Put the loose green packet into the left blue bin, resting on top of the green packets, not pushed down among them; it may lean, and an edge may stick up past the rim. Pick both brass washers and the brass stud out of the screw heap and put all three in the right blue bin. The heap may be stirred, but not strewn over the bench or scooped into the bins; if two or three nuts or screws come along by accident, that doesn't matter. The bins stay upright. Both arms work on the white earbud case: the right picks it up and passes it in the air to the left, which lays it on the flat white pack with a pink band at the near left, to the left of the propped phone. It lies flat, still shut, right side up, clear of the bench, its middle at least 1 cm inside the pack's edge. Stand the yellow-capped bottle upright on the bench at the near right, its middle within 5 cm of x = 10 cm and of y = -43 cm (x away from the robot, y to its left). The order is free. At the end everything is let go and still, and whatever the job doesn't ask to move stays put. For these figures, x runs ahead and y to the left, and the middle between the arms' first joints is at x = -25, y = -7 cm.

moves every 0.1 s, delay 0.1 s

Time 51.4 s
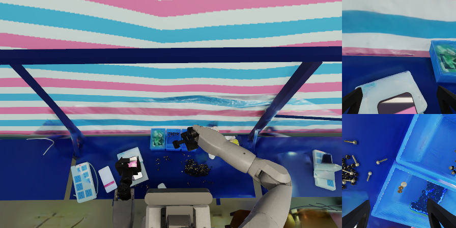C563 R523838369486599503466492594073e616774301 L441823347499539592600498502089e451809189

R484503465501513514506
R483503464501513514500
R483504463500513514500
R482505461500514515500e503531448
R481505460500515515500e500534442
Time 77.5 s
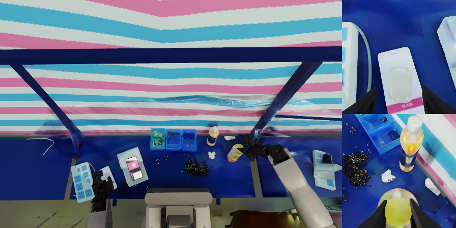C563 R590798352442570541557499582027e654760226 L404839320482571568597501525055e433800177

R504509458e488507455
R505510455e484510450
R506510452e479512447
R504510462e479514457
R503512464e477515460
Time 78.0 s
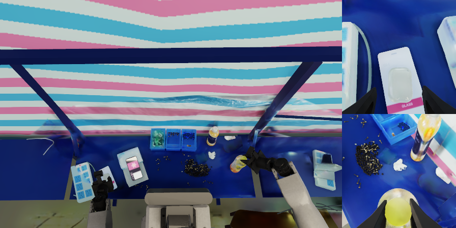C563 R593800336442571540556499583027e649763209 L404839320482571568597501525055e433800177

R504510467
R503514479
R501521489e481519487
R500517498e481524496
R501509503
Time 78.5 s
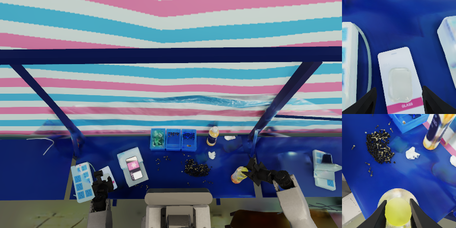C563 R593807324442572538555500583027e641768196 L404839320482571568597501525055e433800177

R502505503
R502502502
R501502502
R501502501
R501501502500501499530
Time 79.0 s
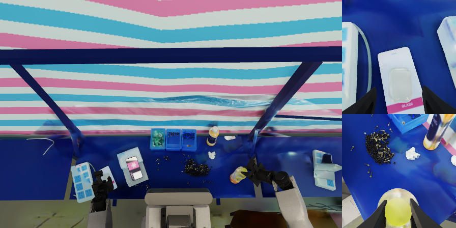C563 R593808324441571539556500583027e638772195 L404839320482571568597501525055e433800177

R501502501500501499530
R502501501500500499521e497504500
R501501500
hold
hold
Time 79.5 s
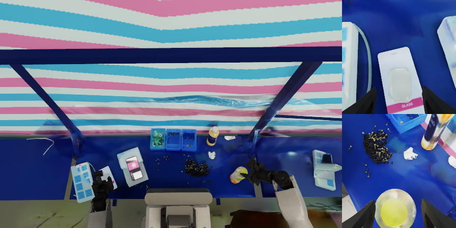C563 R594807325442571540556499583054e637772195 L404839320482571568597501525055e433800177

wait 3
R509486494
R517470488
R520460487e491503488
R511460486e488510492
R504476494
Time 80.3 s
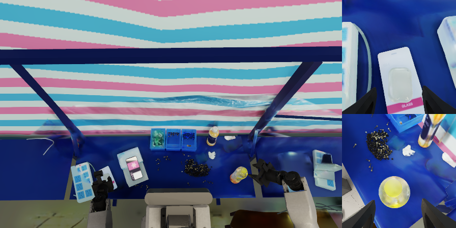C563 R601796321442572539556500583054e637772193 L404839320482571568597501525055e433800177

R501491500
hold
hold
hold
hold
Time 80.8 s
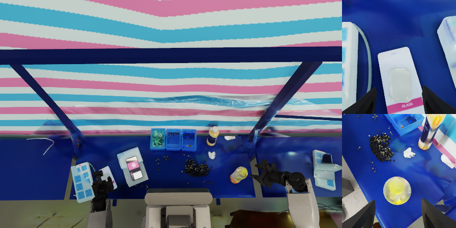C563 R601792320442571540556500583054e635774192 L404839320482571568597501525055e433800177

hold
hold
hold
hold
hold
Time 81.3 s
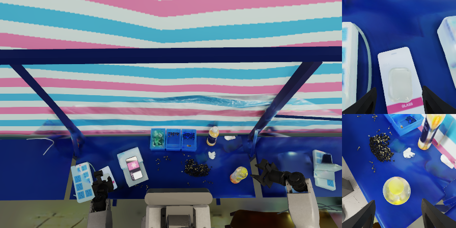C563 R601792320442571540556500583054e635774192 L404839320482571568597501525055e433800177

hold
hold
hold
hold
hold
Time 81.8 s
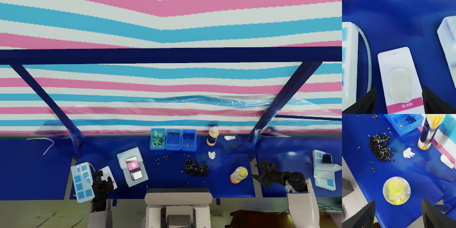C563 R601792320442571540556500583054e635774192 L404839320482571568597501525055e433800177

done
